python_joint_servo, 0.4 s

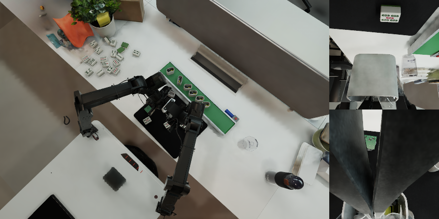R joints 26 122 121 -72 -36 -63, 379 -10 176, -5 62 -78, 100 8 0, 46. L joints -26 111 106 -56 37 -130, 377 9 200, 5 -71 -70, 100 8 -1, 0. Camera 208 -118 1071, 18 16 -97, 68 -74 0
right.servo_j([0.455, 2.128, 2.109, -1.251, -0.621, -1.098])
right.gripper.move(0.046)
left.servo_j([-0.453, 1.929, 1.843, -0.976, 0.648, -2.265])
left.gripper.move(0.000)

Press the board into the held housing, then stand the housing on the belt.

right.servo_j([0.455, 2.128, 2.105, -1.252, -0.623, -1.098])
right.gripper.move(0.035)
left.servo_j([-0.430, 1.920, 1.922, -1.085, 0.667, -2.225])
